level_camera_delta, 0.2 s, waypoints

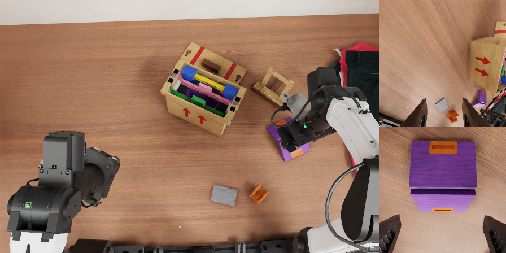R 295 820 279, 0 100 2, 92 -1 40, 91. L -172 688 167, 22 87 45, 42 -50 76, 36. Camera 896, 0 93 36, 100 0 0

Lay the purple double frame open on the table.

R501513499499500500501 L500500500500500500501
